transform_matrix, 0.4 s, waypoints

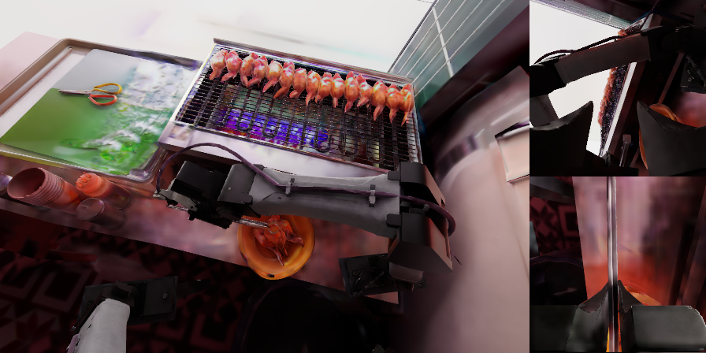R 171 110 161, 9 43 -90, 95 -31 -6, 8. L -111 -170 315, 68 -74 1, -21 -20 -96, 55. Camera 32 25 702, 42 -9 -90, -10 -99 5
right matrix: 0.306 0.948 0.088 0.171 0.845 -0.313 0.435 0.110 0.440 -0.058 -0.896 0.161; gripper: 0.008
left matrix: -0.706 -0.212 0.675 -0.111 -0.645 -0.201 -0.737 -0.170 0.292 -0.957 0.005 0.315; gripper: 0.055

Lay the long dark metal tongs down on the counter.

right matrix: 0.207 0.976 0.070 0.203 0.838 -0.214 0.502 0.168 0.504 -0.045 -0.862 0.160; gripper: 0.000
